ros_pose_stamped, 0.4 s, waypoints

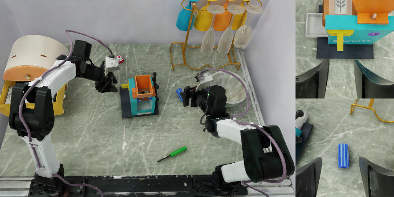R 370 -210 114, 89 35 -29, 37 -93 -1, 60. L 387 101 134, 9 -84 -53, -99 -12 3, 40. Camera -180 3 960, 52 -4 -85, -2 -100 3
right_pose: {position: {x: 0.3702, y: -0.2097, z: 0.1141}, orientation: {x: -0.790, y: -0.146, z: -0.584, w: 0.116}}
right_gripper: {position: 0.0596}
left_pose: {position: {x: 0.3865, y: 0.1010, z: 0.1345}, orientation: {x: 0.660, y: -0.576, z: 0.353, w: 0.329}}
left_gripper: {position: 0.0399}

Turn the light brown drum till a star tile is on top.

right_pose: {position: {x: 0.3582, y: -0.2041, z: 0.1004}, orientation: {x: -0.839, y: -0.081, z: -0.516, w: 0.156}}
right_gripper: {position: 0.0184}
left_pose: {position: {x: 0.3864, y: 0.1010, z: 0.1341}, orientation: {x: 0.660, y: -0.576, z: 0.353, w: 0.329}}
left_gripper: {position: 0.0396}
